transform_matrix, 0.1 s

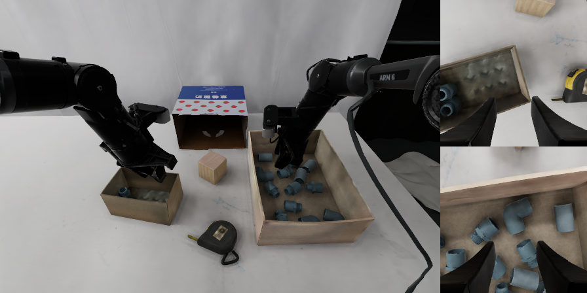R 397 -173 95, 8 26 -96, 99 -15 4, 42. L 295 118 145, 20 -18 -96, -41 -91 8, 35. Camera -33 -29 482, 77 1 -63, 1 -100 -1
right matrix: 0.133 0.988 0.084 0.397 0.952 -0.151 0.265 -0.173 0.274 0.045 -0.961 0.095; gripper: 0.042
left matrix: 0.889 -0.411 0.200 0.295 -0.379 -0.908 -0.180 0.118 0.255 0.085 -0.963 0.145; gripper: 0.035

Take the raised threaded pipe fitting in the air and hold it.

right matrix: -0.290 0.955 0.061 0.409 0.940 0.272 0.207 -0.193 0.181 0.117 -0.977 0.085; gripper: 0.043
left matrix: 0.891 -0.408 0.198 0.294 -0.376 -0.909 -0.182 0.118 0.254 0.088 -0.963 0.145; gripper: 0.034
